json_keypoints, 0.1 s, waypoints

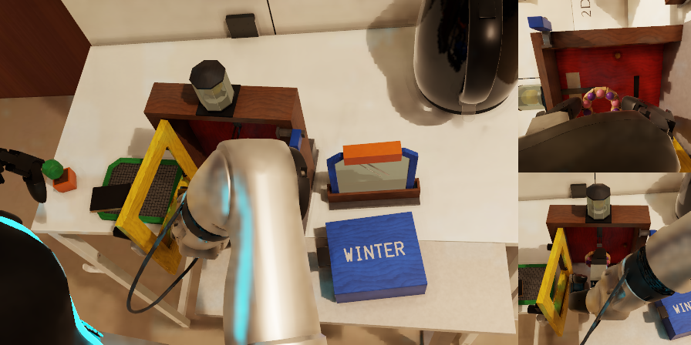R 321 32 116, 99 -10 -4, -4 5 -100, 51, tips -32 51 128, -30 110 124, -56 44 54. L 212 268 170, -15 -31 -94, 92 -40 -1, 28, tips 7 67 131, 3 101 134, 43 41 59. Camera 22 -196 708, 44 27 -86, 21 -96 -20
{"right": {"points": [202.1, 44.0, 121.2, 322.7, 30.3, 151.6, 320.1, 34.2, 80.5], "thumb": [-31.5, 50.5, 128.2], "index": [-29.8, 110.1, 123.6], "middle": [-56.1, 44.4, 54.1]}, "left": {"points": [230.2, 305.6, 282.6, 234.1, 258.7, 169.6, 190.1, 278.1, 170.3], "thumb": [7.1, 66.6, 131.2], "index": [3.3, 101.4, 133.7], "middle": [43.0, 41.0, 58.7]}}

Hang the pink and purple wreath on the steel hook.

{"right": {"points": [207.6, 43.1, 121.6, 327.0, 29.0, 132.0, 326.7, 30.2, 107.1], "index": [-29.9, 110.3, 123.6], "middle": [-56.0, 44.4, 53.8]}, "left": {"points": [230.1, 305.9, 281.9, 233.3, 258.5, 169.2, 189.5, 277.7, 170.0], "thumb": [7.1, 66.3, 131.3], "index": [3.2, 100.9, 133.5]}}
